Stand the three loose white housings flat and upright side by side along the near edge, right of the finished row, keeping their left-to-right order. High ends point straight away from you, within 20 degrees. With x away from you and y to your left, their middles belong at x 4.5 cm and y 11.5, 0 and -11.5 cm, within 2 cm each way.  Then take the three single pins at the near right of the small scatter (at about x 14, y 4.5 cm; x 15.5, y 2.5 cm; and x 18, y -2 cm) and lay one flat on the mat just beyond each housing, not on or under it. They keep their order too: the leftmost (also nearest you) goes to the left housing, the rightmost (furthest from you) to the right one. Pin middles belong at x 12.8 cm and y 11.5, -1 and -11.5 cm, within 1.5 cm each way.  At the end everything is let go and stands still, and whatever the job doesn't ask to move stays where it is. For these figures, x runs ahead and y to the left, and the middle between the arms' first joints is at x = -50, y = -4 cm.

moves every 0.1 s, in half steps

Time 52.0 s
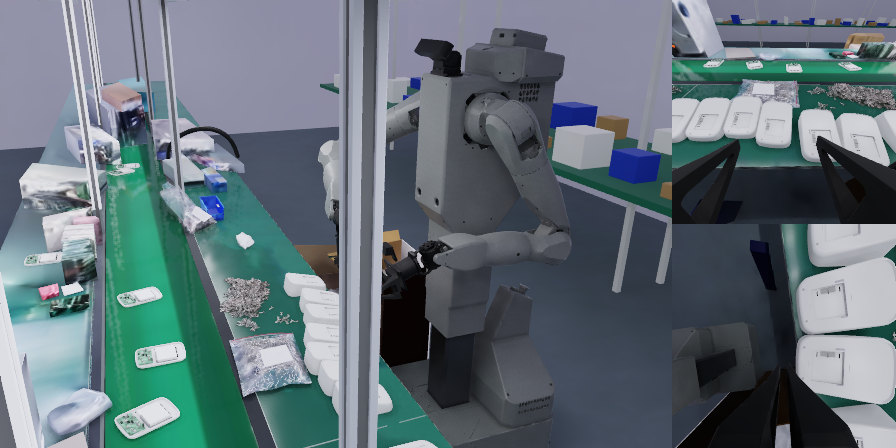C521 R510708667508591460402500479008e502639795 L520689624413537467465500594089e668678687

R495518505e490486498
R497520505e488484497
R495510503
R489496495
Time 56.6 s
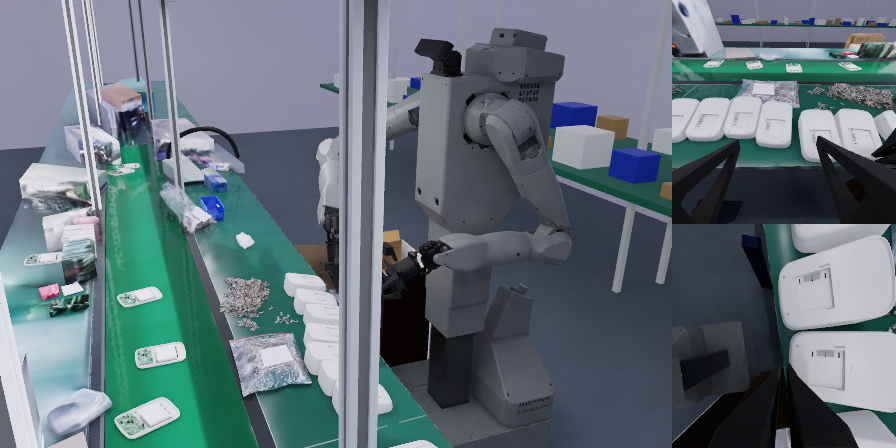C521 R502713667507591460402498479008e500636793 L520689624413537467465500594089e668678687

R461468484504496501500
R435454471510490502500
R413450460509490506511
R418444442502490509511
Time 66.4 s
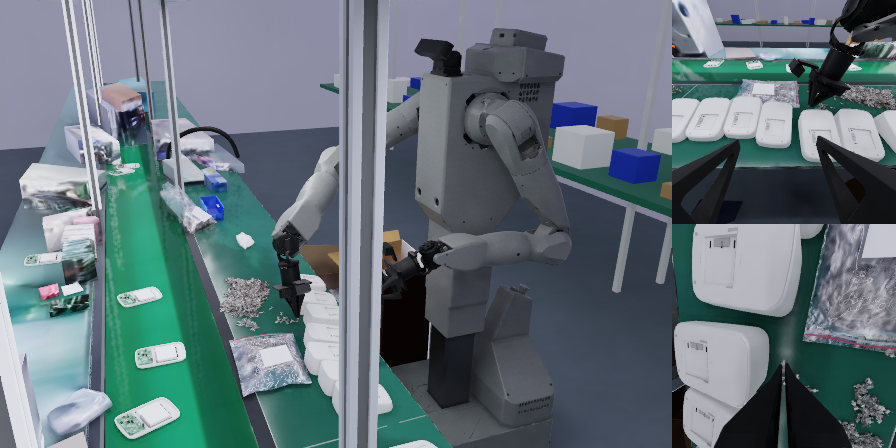C521 R472715631515596477409504459004e503634740 L520689624413537467465500594089e668678687

R510512494
R507520498e516516487
R504526501
R511528499
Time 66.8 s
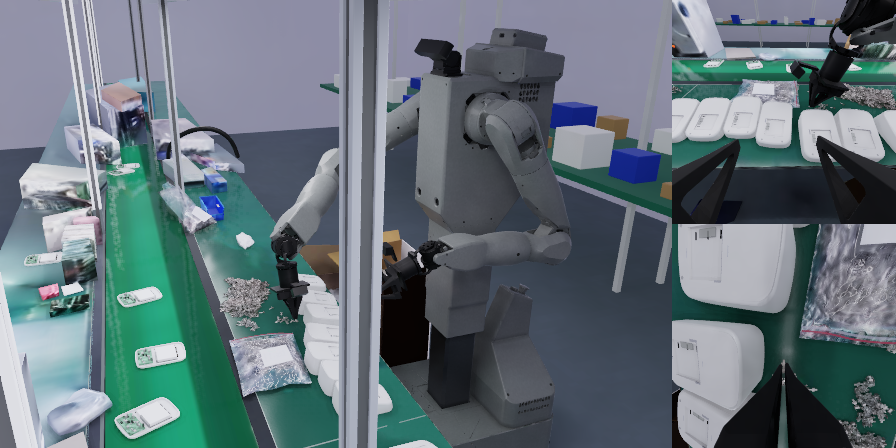C521 R471717632514597478408505461004e504635739 L520689624413537467465500594089e668678687

R510526501
R506516500
R504516501
R504520501
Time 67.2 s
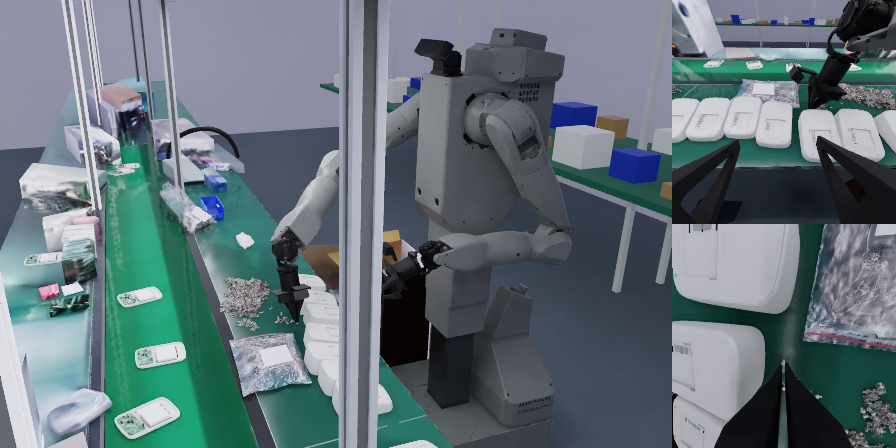C521 R471720632515596478408505461004e505636738 L520689624413537467465500594089e668678687

R504522501
R506516500
R506510500
R504506499
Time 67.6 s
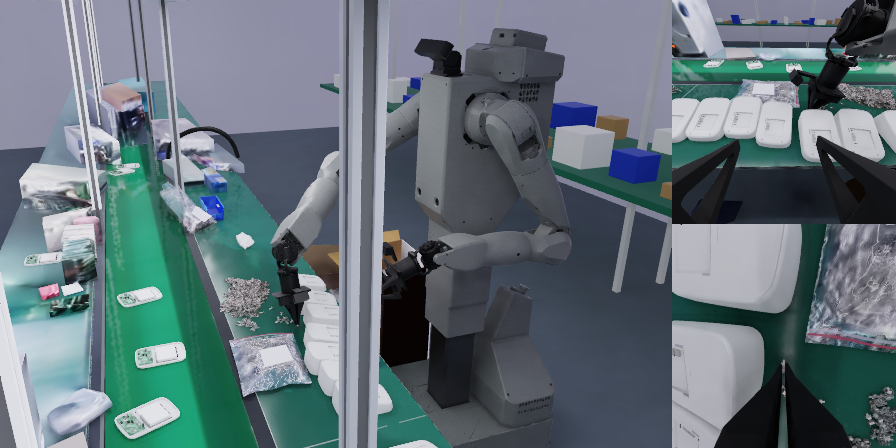C521 R472721632515596478408506461004e506637738 L520689624413537467465500594089e668678687

R502506500
R502506500
R504506499
R504504501
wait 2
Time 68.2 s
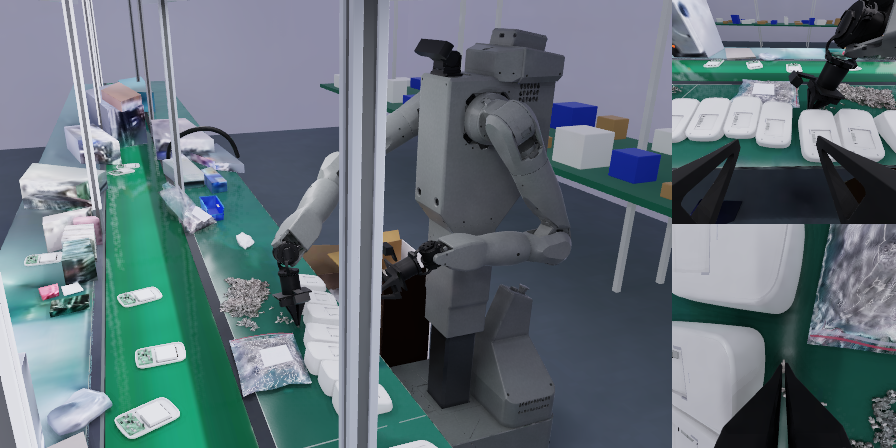C521 R472722632515596479408506460004e506637738 L520689624413537467465500594089e668678687

hold
R498500501500500500514
R498500500500500500512
R498500500500500500507
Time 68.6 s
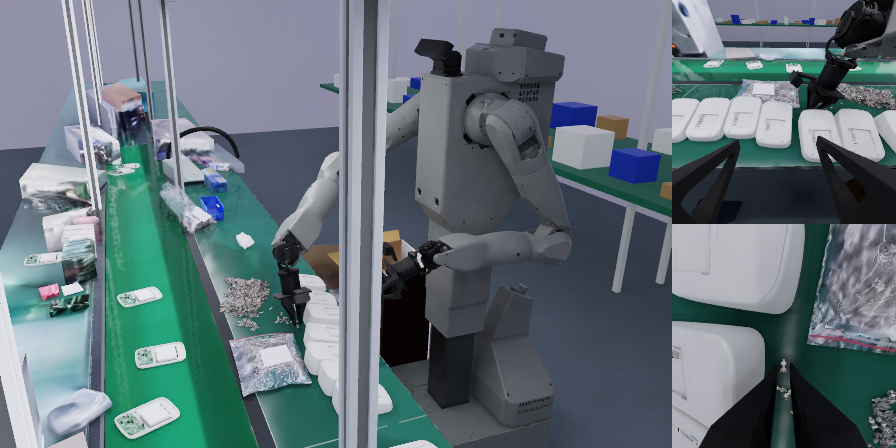C521 R472722632515596479408506460015e506637738 L520689624413537467465500594089e668678687

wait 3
R488480505500502500500
R477460509500504500500
R464452528500510502506
R448452549500518506506
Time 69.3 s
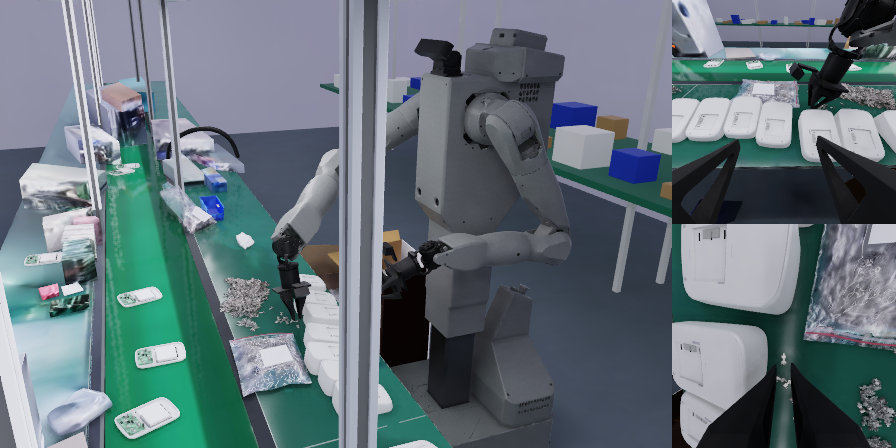C521 R471716633514597478408505462018e504635741 L520689624413537467465500594089e668678687

R447468555500518506500
R455486563501518504505
R466492560501518504505
R479496552501516502500
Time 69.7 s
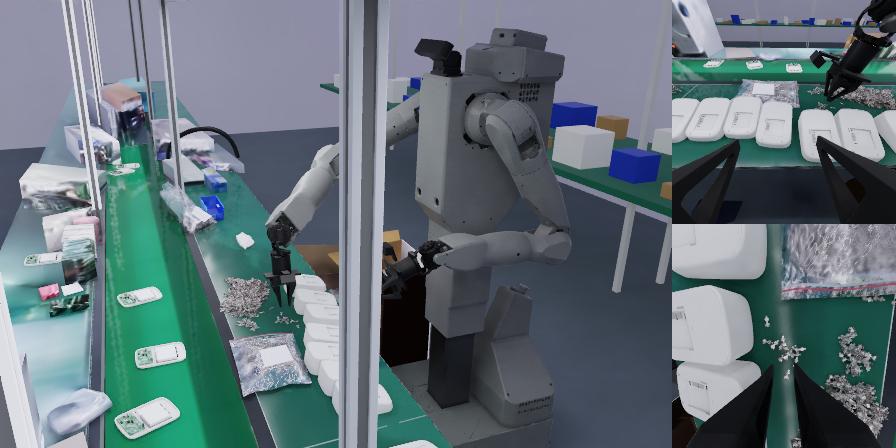C521 R462712644506597477403500474024e500635753 L520689624413537467465500594089e668678687

R480502547501512502500
R489506534500510502500
R496508524500508500500
R501516513
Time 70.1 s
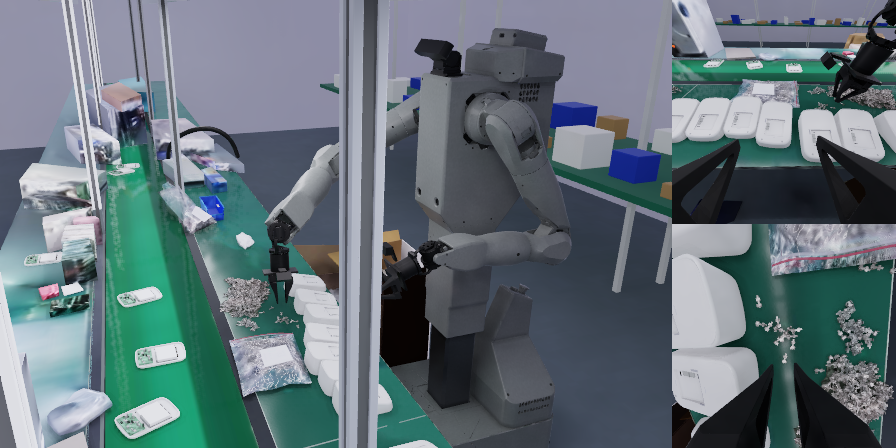C521 R459713650504597478402499479024e499636759 L520689624413537467465500594089e668678687

R500520506
R502518500
R500516502
R502510500
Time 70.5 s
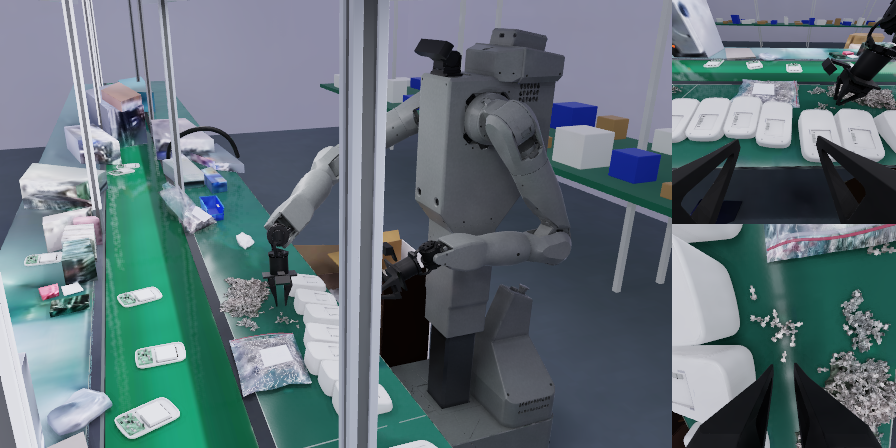C521 R458717652503598478402499481024e500637759 L520689624413537467465500594089e668678687

R502510499
R503512497
R503514497
R503508497
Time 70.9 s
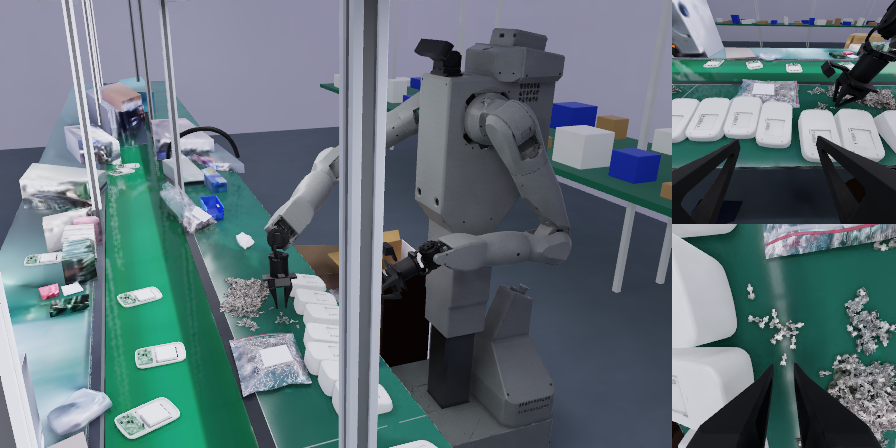C521 R458719651504598478402499481024e501638759 L520689624413537467465500594089e668678687

R503502497e496494499
hold
hold
R495492497
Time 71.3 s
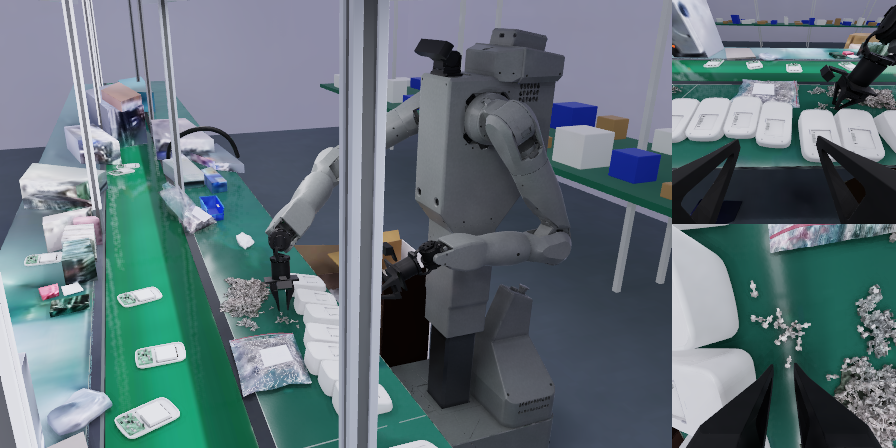C521 R460720652504598479402500481024e500638758 L520689624413537467465500594089e668678687

R495492497
R499496498
hold
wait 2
R498506500
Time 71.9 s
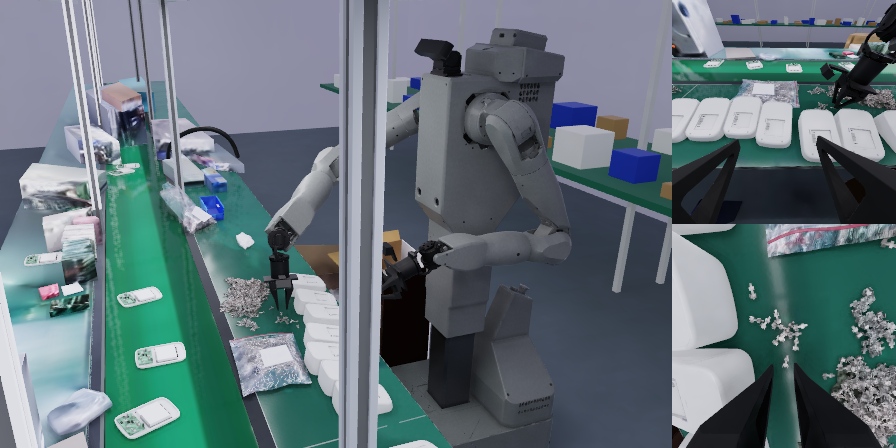C521 R459719651504598478402500481024e500638758 L520689624413537467465500594089e668678687

R499512498
R499514498500500502500
R503514497
R506514500
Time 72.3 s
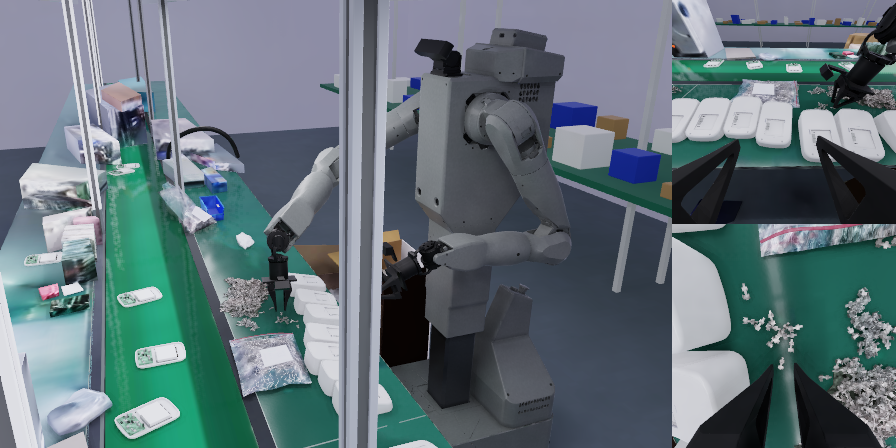C521 R458721651503597478402498481024e501638757 L520689624413537467465500594089e668678687

R506516501
R506516501
R504514501
R504514501
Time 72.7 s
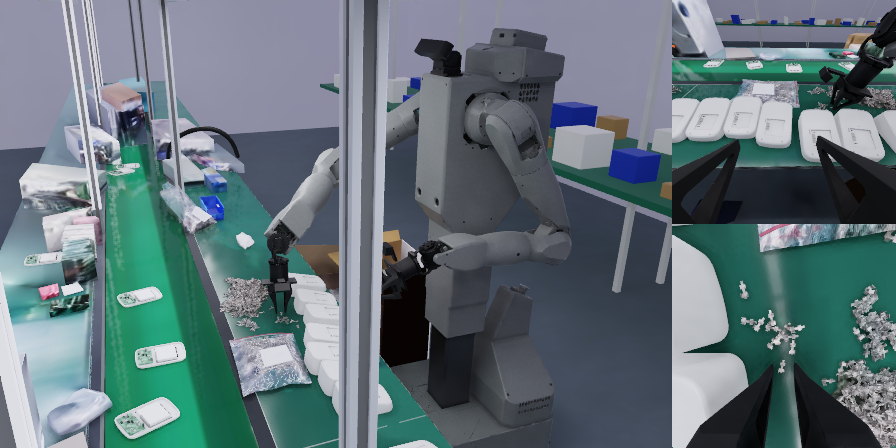C521 R458722651503597477402498481024e501639757 L520689624413537467465500594089e668678687

R504514499
R504516501
R506516500e500496494
R506518500e500496494
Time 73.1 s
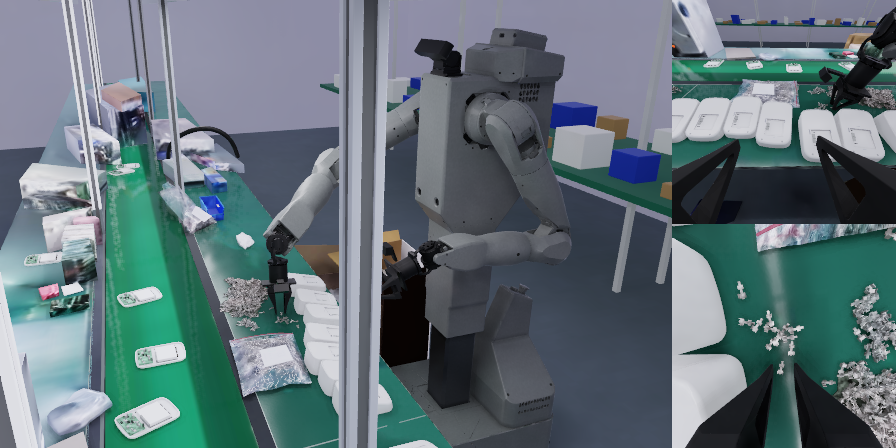C521 R458723651504597477402499482025e501638756 L520689624413537467465500594089e668678687

R500500500500500500500
R500500500
hold
R500504502
R501504502500500500481
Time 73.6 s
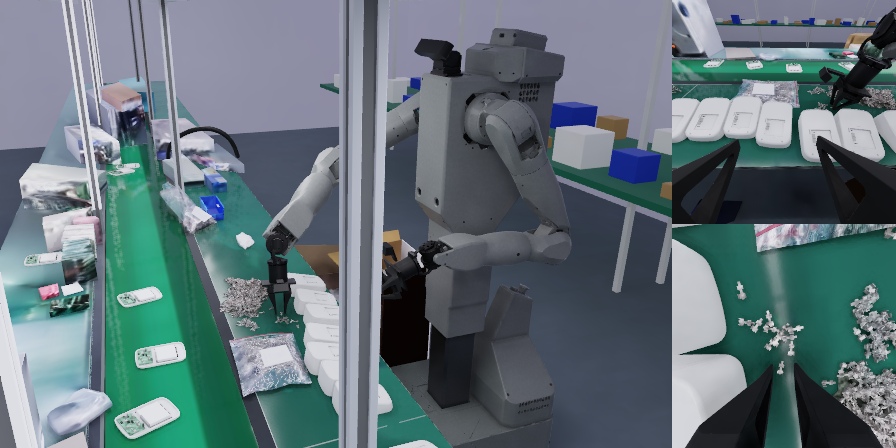C521 R458723651504597477402500482020e501638756 L520689624413537467465500594089e668678687

R502504500500500500481
R500504502502500500492
R501504502
R501504502
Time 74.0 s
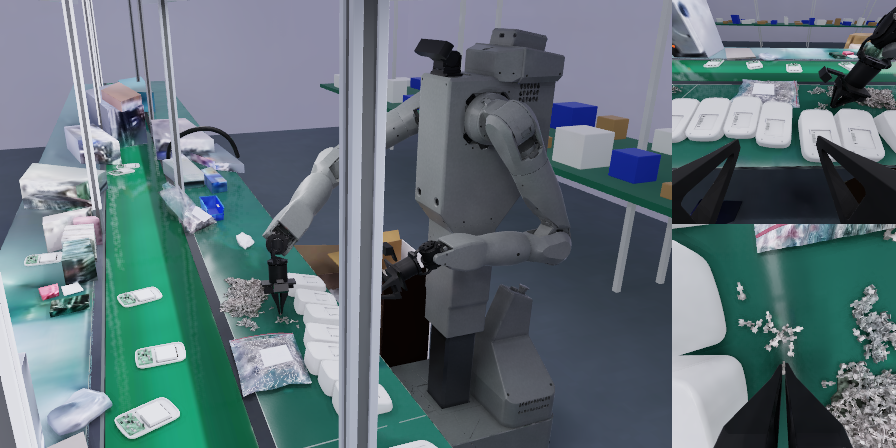C521 R458723651504597477402500482004e501637756 L520689624413537467465500594089e668678687

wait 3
R494486499
R489472495
R489476495
R491482496
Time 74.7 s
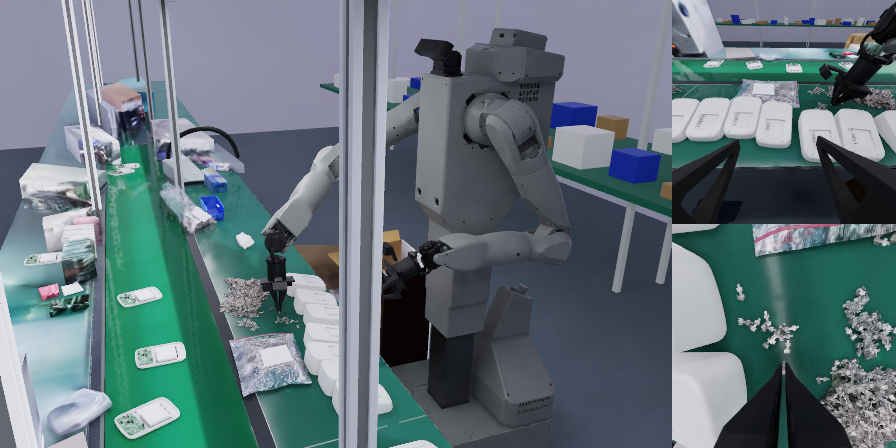C521 R456721650504597478402499482004e500636756 L520689624413537467465500594089e668678687

R497492497
R500494498
R500494498
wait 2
R496492501498500500496
R493488502
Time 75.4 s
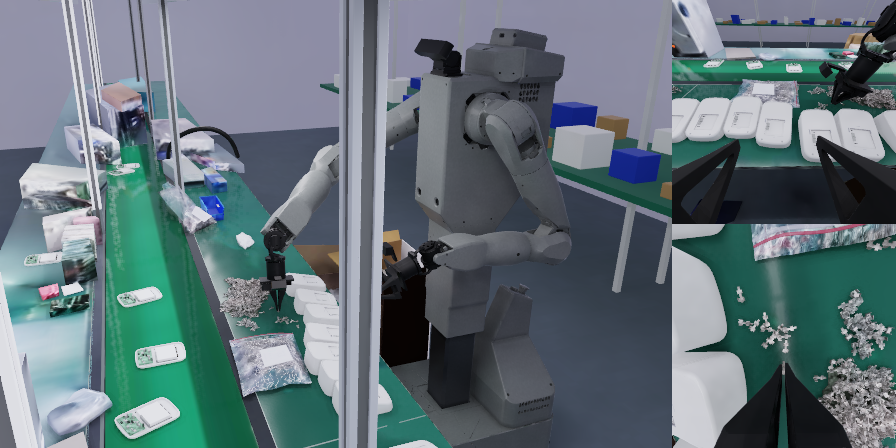C521 R456720650504597477402500482004e499636756 L520689624413537467465500594089e668678687

R498484510500496498500
R502482515500494498506
R507484537501494496500
R514492551501494494500
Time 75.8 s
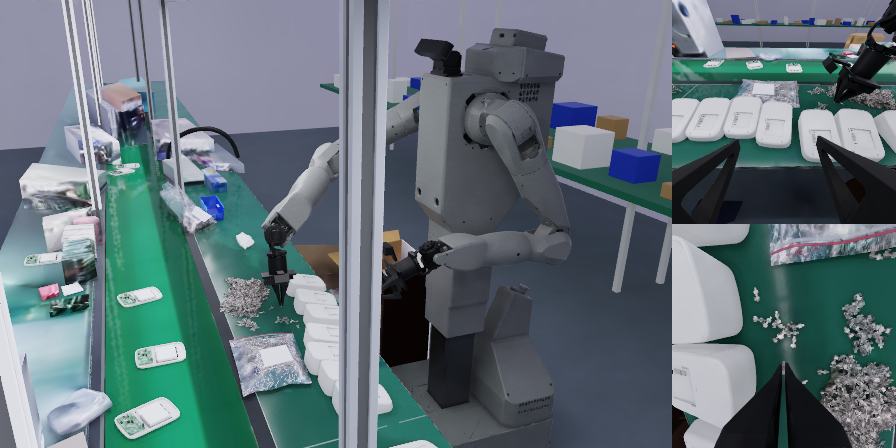C521 R459716653508597477403503478004e498634760 L520689624413537467465500594089e668678687

R515500553503494495500
R511500540503496497500
R509502521
R507504512500496500500
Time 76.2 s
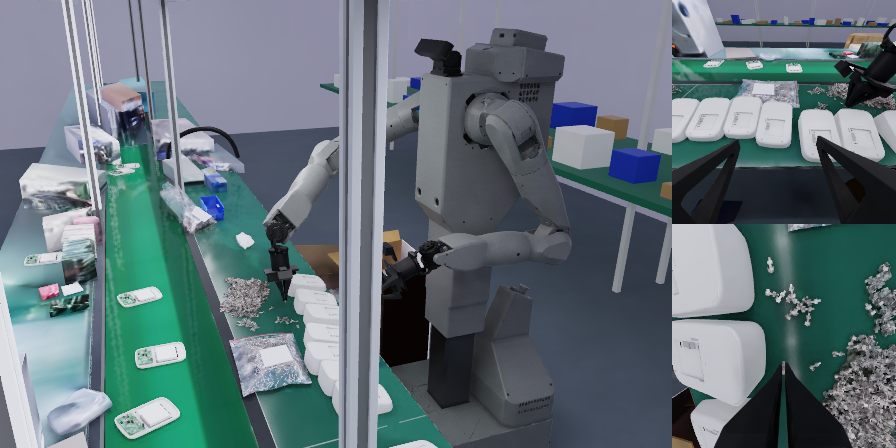C521 R461716660511597479403505476004e497633767 L520689624413537467465500594089e668678687

R504514507
R503518503
R502518500
R501520502
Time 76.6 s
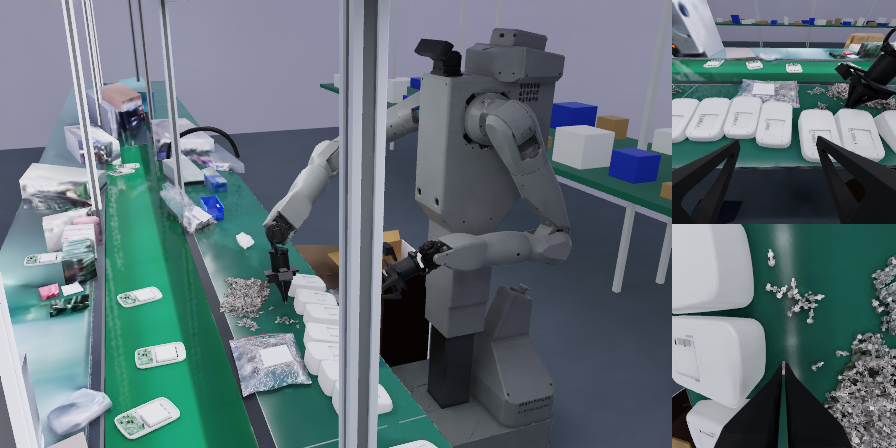C521 R461718661511597479403506475004e497634767 L520689624413537467465500594089e668678687

R504516499
R505516497
R503516497
R502516499
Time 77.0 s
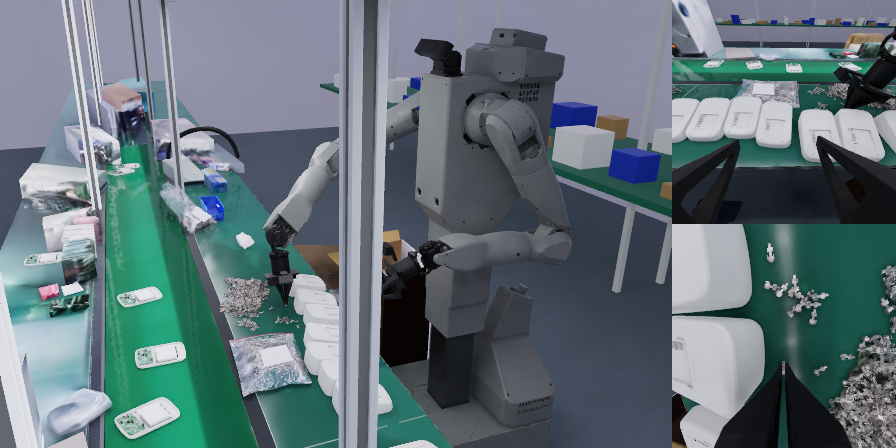C521 R461721661511597479403506475004e498635766 L520689624413537467465500594089e668678687

R502512499
R502508499
R500504498
hold
R502504500
hold
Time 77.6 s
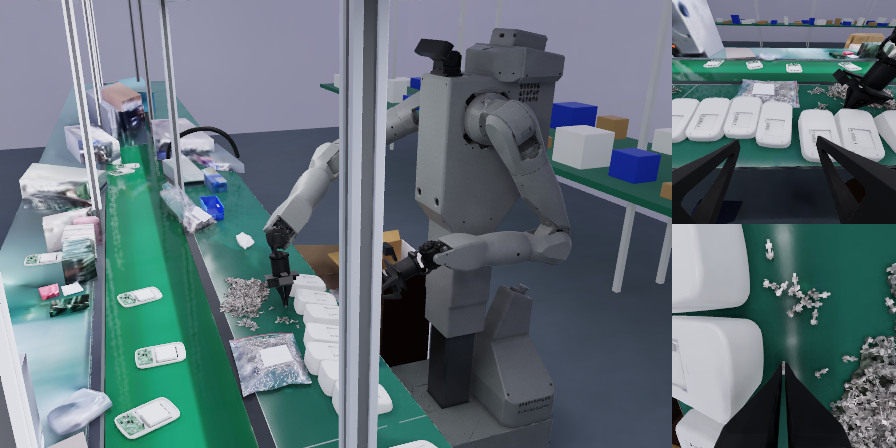C521 R461722661511597479403506475004e498635766 L520689624413537467465500594089e668678687

hold
hold
hold
hold
R500500500500500500514
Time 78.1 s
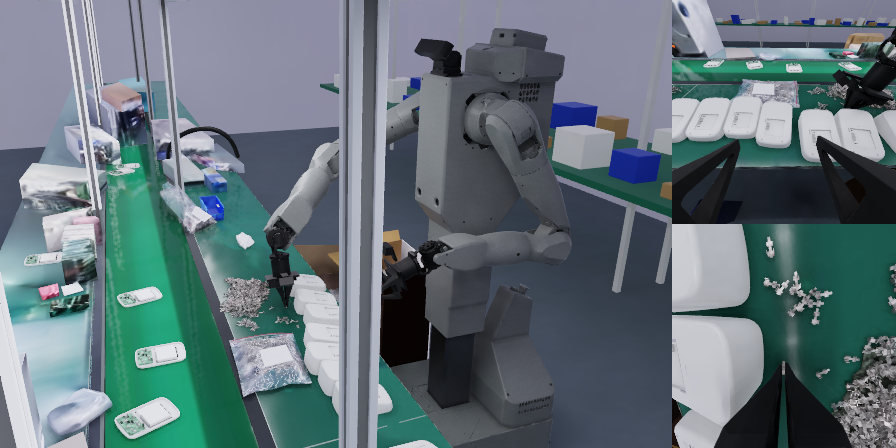C521 R461722661511597479403506475006e498636766 L520689624413537467465500594089e668678687

R498500500500500500512
R500500500500500500507
hold
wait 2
R481474495502494500500
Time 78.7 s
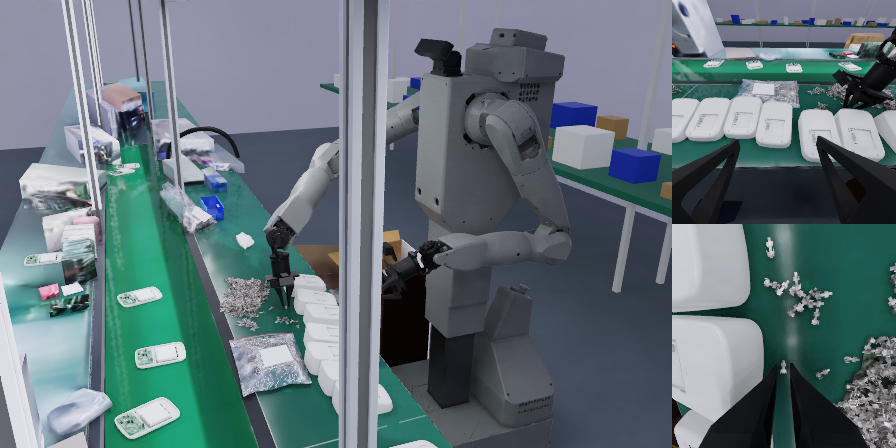C521 R461722661512597480404506474015e498635765 L520689624413537467465500594089e668678687

R461448490503488503500
R447432482504480509512
R442426477503474513512
R457448483503472511513
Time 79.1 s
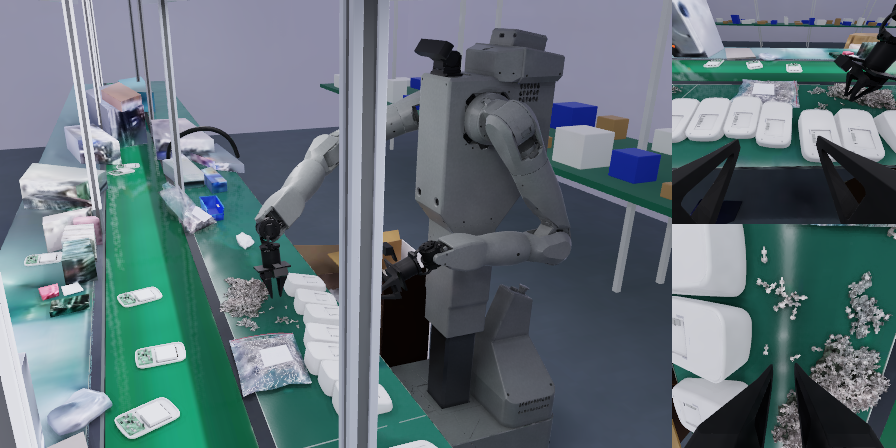C521 R453712660509598485408502460027e494627761 L520689624413537467465500594089e668678687

R469468490506472510508e498486475
R486490499504478507500e506506485
R499504498501486504500
R506522501502492500500
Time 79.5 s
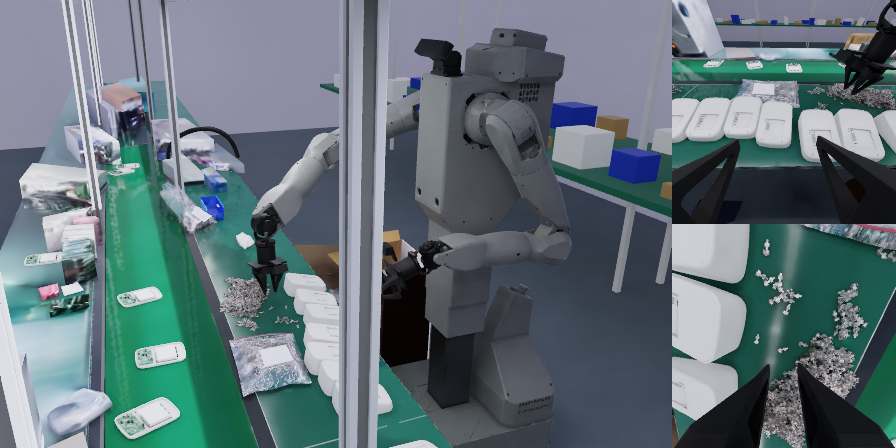C521 R449710659506599488415499448033e494626758 L520689624413537467465500594089e668678687

R504528501
R503520497
R503518497e514526493
R501516496e516528496
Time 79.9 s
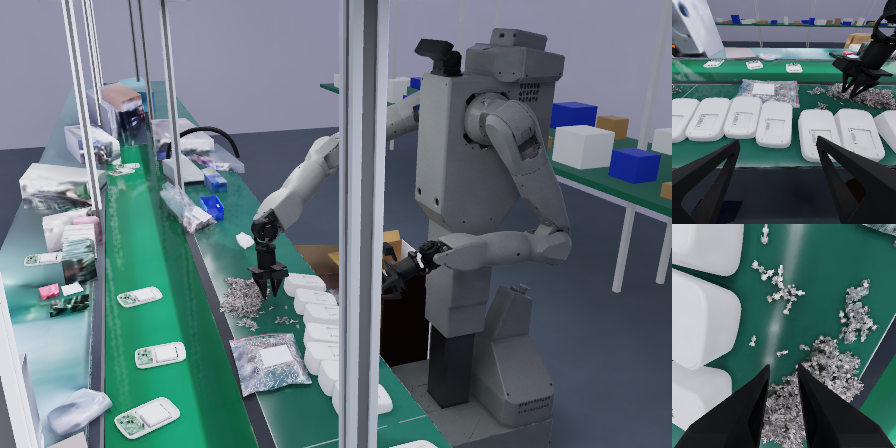C521 R449714659504599489415498447033e495629756 L520689624413537467465500594089e668678687

R509520498
R510522501
R504516499
R502514499
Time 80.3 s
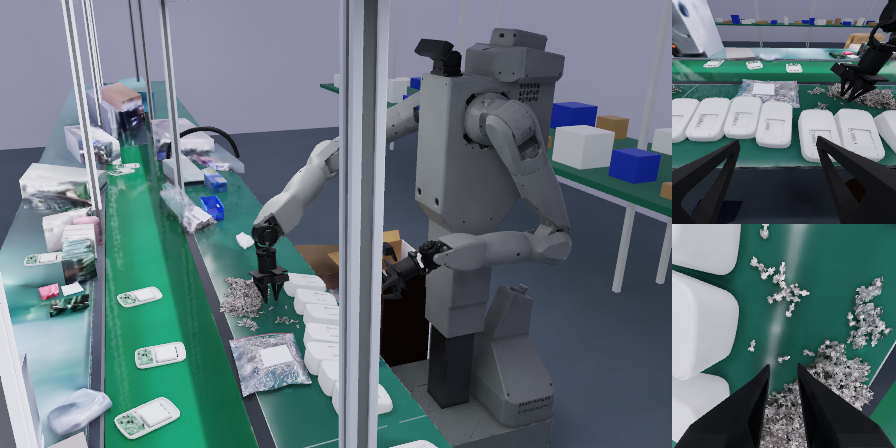C521 R450717659506599489415499447033e497631756 L520689624413537467465500594089e668678687

R503512497
R503508497
R503502497
hold
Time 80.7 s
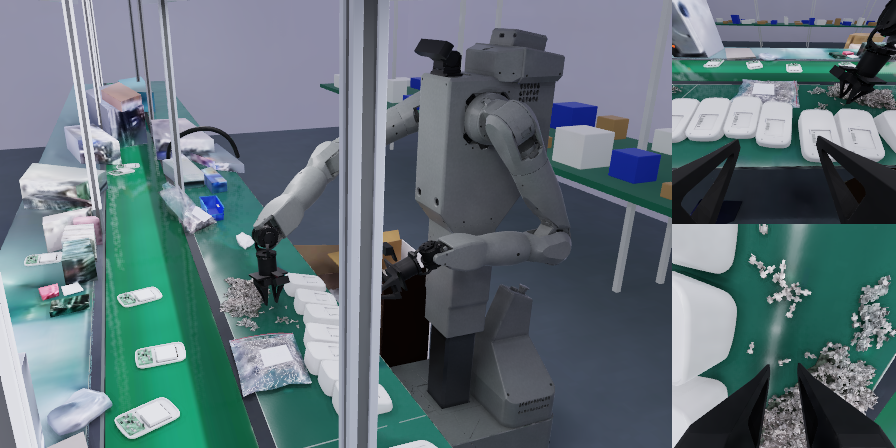C521 R450719659506599489415499447033e498632755 L520689624413537467465500594089e668678687

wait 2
R500504498
R500510500
R502514500
R503516503
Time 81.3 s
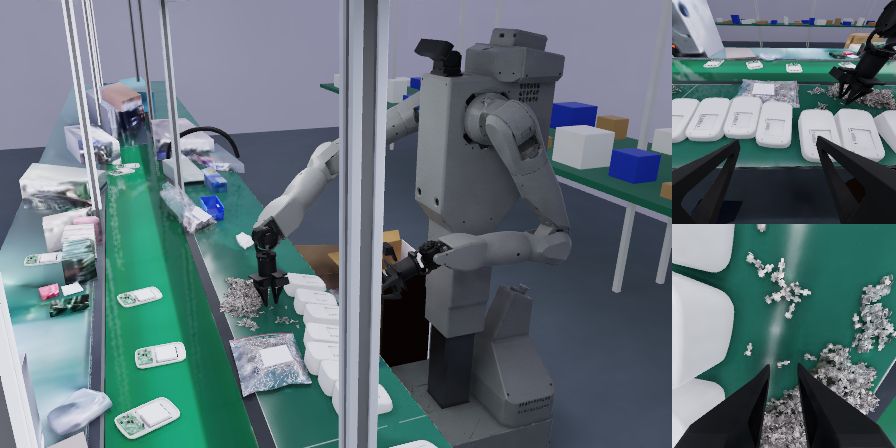C521 R450720659506599489415499447033e498633754 L520689624413537467465500594089e668678687

R501514502
R502512500
R500510500
R502512499
